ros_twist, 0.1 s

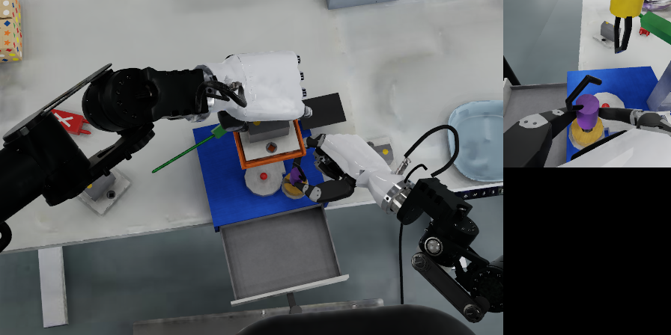R 391 -45 130, -9 88 -47, 99 10 -1, 18, tips -15 124 191, -16 171 200, -26 128 150, -48 134 144, -69 139 137. L 417 -1 304, -19 -6 -98, 18 -98 2, 51, tips 57 120 194, 59 192 202, 60 135 146, 80 139 136, 101 145 128. Camera 95 35 1181, 29 -1 -96, -5 -100 0

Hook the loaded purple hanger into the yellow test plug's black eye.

right_twist: {linear: {x: 0.006, y: 0.018, z: -0.005}, angular: {x: -0.03, y: 0.01, z: -0.28}}
right_gripper: {position: 0.000}
right_thumb: {thumb_x: 0.000, thumb_y: 0.000, thumb_z: 0.000}
right_index: {index_x: 0.000, index_y: 0.000, index_z: 0.000}
right_middle: {middle_x: 0.000, middle_y: 0.000, middle_z: 0.000}
right_ring: {ring_x: 0.000, ring_y: 0.000, ring_z: 0.000}
right_little: {little_x: 0.000, little_y: 0.000, little_z: 0.000}
left_twist: {linear: {x: 0.000, y: 0.000, z: 0.000}, angular: {x: 0.00, y: 0.00, z: 0.00}}
left_gripper: {position: 0.034}
left_thumb: {thumb_x: 0.000, thumb_y: 0.000, thumb_z: 0.000}
left_index: {index_x: 0.000, index_y: 0.000, index_z: 0.000}
left_middle: {middle_x: 0.000, middle_y: 0.000, middle_z: 0.000}
left_ring: {ring_x: 0.000, ring_y: 0.000, ring_z: 0.000}
left_little: {little_x: 0.000, little_y: 0.000, little_z: 0.000}
